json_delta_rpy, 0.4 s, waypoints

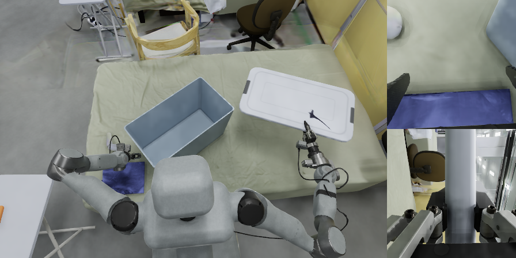R 431 -659 388, 100 -2 0, 0 0 100, 22. L 473 358 55, 39 -1 -92, -2 -100 0, 100. Camera -127 -26 1530, 46 -3 -89, -9 -100 -2

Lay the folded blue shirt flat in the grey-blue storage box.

{"right": {"position": {"x": 0.5, "y": 0.6, "z": -0.2}, "rotation": {"roll": 0.1, "pitch": 0.0, "yaw": 0.0}, "grip": 0.00}, "left": {"position": {"x": 0.5, "y": 2.7, "z": -24.6}, "rotation": {"roll": 0.3, "pitch": 0.1, "yaw": 0.4}}}
